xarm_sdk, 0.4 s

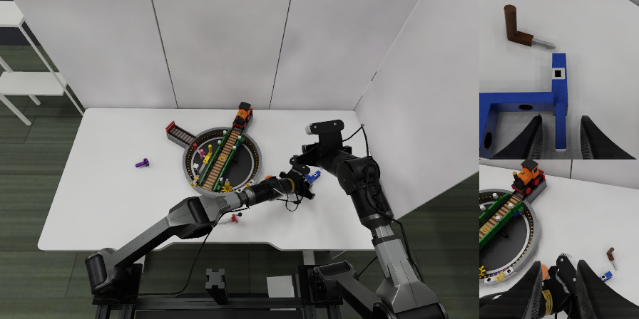R 299 -240 318, 70 17 -69, 23 -97 -1, 26. L 334 -299 26, 40 -67 -63, -72 -65 24, 28. Camera -106 -36 939, 51 -2 -86, 1 -100 3
right.set_servo_cartesian([298.6, -240.4, 318.0, -178.9, -46.3, 12.4])
right.set_gripper_position(223)
left.set_servo_cartesian([334.1, -299.3, 26.2, 159.4, -47.9, -32.3])
left.set_gripper_position(241)

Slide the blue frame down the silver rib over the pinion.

right.set_servo_cartesian([298.5, -240.4, 317.9, -178.9, -46.3, 12.4])
right.set_gripper_position(228)
left.set_servo_cartesian([333.8, -299.4, 26.0, 159.3, -48.0, -32.3])
left.set_gripper_position(0)
